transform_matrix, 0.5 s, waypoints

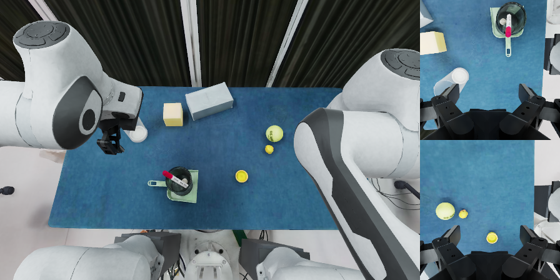R 321 -250 294, -4 -3 -100, -100 0 4, 85. L 329 255 306, -2 2 -100, -100 2 2, 85. Camera 111 4 856, 37 3 -93, 8 -100 0
right matrix: 0.003 -0.999 -0.037 0.321 -1.000 -0.002 -0.027 -0.250 0.027 0.037 -0.999 0.294; gripper: 0.085
left matrix: -0.016 -1.000 -0.024 0.329 -1.000 0.015 0.022 0.255 -0.021 0.024 -0.999 0.306; gripper: 0.085

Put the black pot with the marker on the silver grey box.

left matrix: -0.066 -0.998 -0.020 0.319 -0.998 0.065 0.017 0.210 -0.015 0.021 -1.000 0.268; gripper: 0.028
